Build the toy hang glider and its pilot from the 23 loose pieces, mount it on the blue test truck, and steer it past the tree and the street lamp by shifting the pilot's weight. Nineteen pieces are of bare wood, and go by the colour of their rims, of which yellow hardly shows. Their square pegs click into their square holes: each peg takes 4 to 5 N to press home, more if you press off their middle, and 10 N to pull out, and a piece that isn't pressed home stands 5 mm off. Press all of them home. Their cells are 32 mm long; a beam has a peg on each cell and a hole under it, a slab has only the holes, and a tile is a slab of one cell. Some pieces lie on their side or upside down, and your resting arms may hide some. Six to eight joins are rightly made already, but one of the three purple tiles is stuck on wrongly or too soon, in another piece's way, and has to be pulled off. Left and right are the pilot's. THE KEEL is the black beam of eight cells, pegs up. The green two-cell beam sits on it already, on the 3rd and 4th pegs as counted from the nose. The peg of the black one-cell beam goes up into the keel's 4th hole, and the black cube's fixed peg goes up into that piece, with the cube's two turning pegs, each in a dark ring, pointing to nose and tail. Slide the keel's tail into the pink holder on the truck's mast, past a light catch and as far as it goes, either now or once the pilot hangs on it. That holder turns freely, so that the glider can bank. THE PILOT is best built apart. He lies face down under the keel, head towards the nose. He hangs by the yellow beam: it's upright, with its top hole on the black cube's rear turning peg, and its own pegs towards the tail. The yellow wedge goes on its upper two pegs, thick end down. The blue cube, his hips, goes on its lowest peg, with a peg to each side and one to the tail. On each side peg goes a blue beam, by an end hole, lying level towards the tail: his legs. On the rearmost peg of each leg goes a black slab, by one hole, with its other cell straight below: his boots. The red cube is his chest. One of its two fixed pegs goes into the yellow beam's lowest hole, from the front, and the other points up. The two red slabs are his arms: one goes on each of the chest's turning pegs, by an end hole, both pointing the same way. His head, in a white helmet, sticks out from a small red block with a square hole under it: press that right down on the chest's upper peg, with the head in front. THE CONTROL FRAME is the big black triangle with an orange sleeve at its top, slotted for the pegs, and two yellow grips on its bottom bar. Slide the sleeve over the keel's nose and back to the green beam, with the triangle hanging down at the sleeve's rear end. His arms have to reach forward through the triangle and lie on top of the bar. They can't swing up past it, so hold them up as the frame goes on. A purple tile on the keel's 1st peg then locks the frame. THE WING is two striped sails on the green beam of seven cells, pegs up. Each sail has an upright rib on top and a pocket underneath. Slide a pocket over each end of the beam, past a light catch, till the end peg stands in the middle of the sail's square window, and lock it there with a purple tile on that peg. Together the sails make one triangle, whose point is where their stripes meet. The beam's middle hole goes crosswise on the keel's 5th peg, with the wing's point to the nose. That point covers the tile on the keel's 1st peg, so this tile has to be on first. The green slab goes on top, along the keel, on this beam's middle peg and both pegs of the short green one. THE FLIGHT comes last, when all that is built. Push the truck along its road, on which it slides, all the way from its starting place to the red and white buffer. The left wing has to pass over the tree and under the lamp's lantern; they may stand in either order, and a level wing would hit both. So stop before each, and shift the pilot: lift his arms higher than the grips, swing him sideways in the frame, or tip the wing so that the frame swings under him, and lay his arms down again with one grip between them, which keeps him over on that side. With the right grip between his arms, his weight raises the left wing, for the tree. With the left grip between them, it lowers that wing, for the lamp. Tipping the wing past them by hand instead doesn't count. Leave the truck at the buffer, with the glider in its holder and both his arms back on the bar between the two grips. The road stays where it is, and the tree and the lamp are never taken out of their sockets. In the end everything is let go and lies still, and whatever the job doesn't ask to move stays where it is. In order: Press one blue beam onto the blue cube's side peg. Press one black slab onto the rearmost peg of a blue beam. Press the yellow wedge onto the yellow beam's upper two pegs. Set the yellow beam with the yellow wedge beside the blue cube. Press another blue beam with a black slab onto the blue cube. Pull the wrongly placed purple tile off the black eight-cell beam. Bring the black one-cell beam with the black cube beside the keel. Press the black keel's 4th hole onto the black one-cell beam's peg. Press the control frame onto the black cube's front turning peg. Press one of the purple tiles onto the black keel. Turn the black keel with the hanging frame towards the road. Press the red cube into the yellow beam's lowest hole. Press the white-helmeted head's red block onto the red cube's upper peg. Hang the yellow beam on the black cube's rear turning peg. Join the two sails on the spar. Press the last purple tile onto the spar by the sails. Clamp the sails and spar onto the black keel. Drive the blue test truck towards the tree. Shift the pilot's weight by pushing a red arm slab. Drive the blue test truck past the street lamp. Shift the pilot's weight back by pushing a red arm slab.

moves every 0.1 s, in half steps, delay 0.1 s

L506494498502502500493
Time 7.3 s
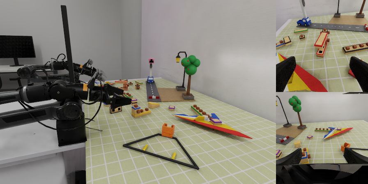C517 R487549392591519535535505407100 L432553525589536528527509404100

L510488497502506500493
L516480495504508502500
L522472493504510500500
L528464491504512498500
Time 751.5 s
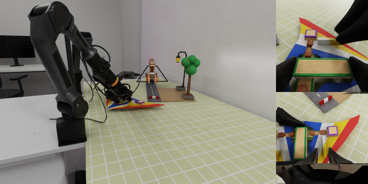C517 R485569438542574552579499438024 L479573451571549449442499418095

L467586524515496529490
L456608534520494537490
L450610537520494539490
L446614541524494543490
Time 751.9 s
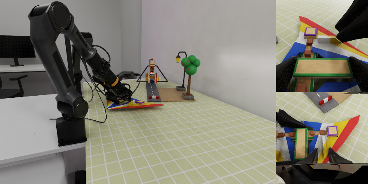C517 R485569438542574552579499438024 L479575451571549450443499418095

L446610539524496541490
L448608539522496541490
L448606539522496541490
L448604539522496539490
L469564524513496525490
L489526509505500510490
L496510502502502502490
L504488494498502494490
L500494496
hold
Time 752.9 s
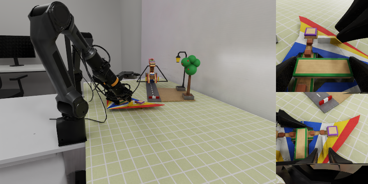C517 R485569438542574552579499438024 L479575451571549449443499418095

hold
hold
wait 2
R521500481500510500500
R542500462500520500500
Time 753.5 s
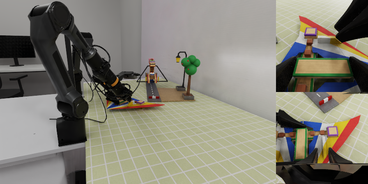C517 R485569438543574552578499438024 L479575451571549449442499418095

R559500447500528498500
R563500441500532500500
R555500445500530500500
R549500448498526500500
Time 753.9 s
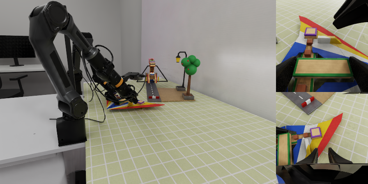C517 R495569430551574545567499426024 L479575451571549449442499418095

R530500467498516500500 L500472504
R515500483498508500500 L500446508500498500490
R506498494 L506420532498492496490
R504498498 L513408555496486492490
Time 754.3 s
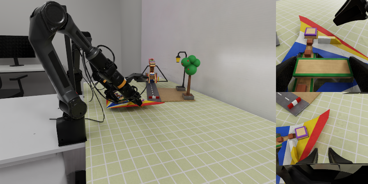C517 R499569425554574540561499421024 L479570452571548450443499418095

R504498498 L520404581495478486490
R504498498 L523406595495474484490
R504498498 L525406601495472482490
R504498498 L525404603497470480490
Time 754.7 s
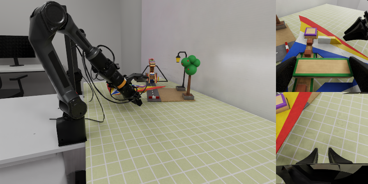C517 R499569425554574540561499420024 L482555463580541456452501412095

R504498498 L525402603499468480490
R504498498 L525402605501468480490
R509490528502496496500 L524404607503466484490
R511484557504492494500 L526402608505466484490
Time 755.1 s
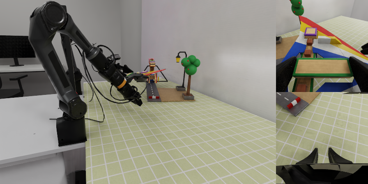C517 R500569425554574540560498420024 L485541479590532470467504406095

R511478593510488493500 L531398606505466488490
R510474617512486491500 L530398608505466490490
R513468637517486489500 L532402612504466496490
R514464647521488487500 L532408614506466500490
